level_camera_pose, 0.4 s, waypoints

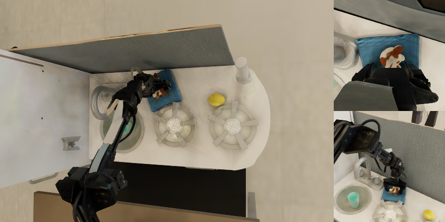R -263 708 82, -3 100 6, 96 1 28, 55. Camera 732, -31 95 2, 95 31 0
R434677270497600506596501528055

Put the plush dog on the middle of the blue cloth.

R434664268499600508597499526056
